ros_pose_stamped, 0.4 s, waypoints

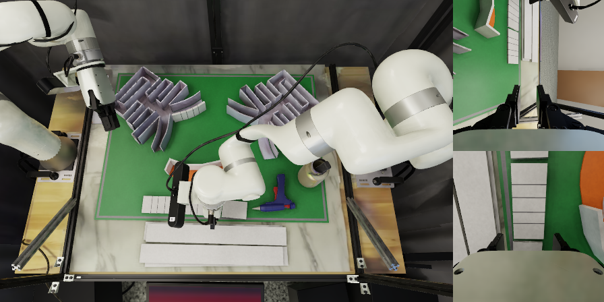R -181 -15 57, -1 1 -100, 100 -5 -1, 70. L 18 277 213, -79 -25 -56, -58 1 82, 21. Camera -332 -57 970, 34 1 -94, 0 -100 -1
right_pose: {position: {x: -0.1812, y: -0.0150, z: 0.0573}, orientation: {x: -0.724, y: -0.689, z: -0.001, w: 0.005}}
right_gripper: {position: 0.0697}
left_pose: {position: {x: 0.0184, y: 0.2766, z: 0.2132}, orientation: {x: 0.662, y: -0.584, z: -0.244, w: 0.402}}
left_gripper: {position: 0.0213}

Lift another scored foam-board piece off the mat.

right_pose: {position: {x: -0.1808, y: -0.0170, z: 0.0136}, orientation: {x: -0.725, y: -0.689, z: 0.000, w: 0.003}}
right_gripper: {position: 0.0699}
left_pose: {position: {x: 0.0186, y: 0.2766, z: 0.2131}, orientation: {x: 0.662, y: -0.584, z: -0.244, w: 0.402}}
left_gripper: {position: 0.0222}
